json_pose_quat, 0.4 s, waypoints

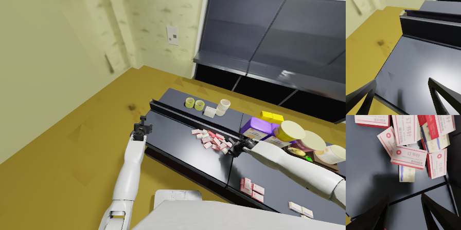R 434 -389 89, 14 10 -99, 64 -77 1, 54. L 605 295 177, 79 7 -61, -2 -99 -14, 89. Base. Camera 158 60 955, 58 1 -82, 2 -100 0
{"right": {"position": [0.434, -0.389, 0.089], "rotation": [0.026, -0.936, -0.340, -0.082], "gripper": 0.054}, "left": {"position": [0.605, 0.295, 0.177], "rotation": [0.059, -0.897, 0.037, -0.436], "gripper": 0.089}, "base": [0.000, 0.000, 0.000]}

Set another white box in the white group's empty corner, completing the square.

{"right": {"position": [0.445, -0.387, 0.072], "rotation": [0.022, -0.937, -0.338, -0.082]}, "base": [0.000, 0.000, 0.001]}
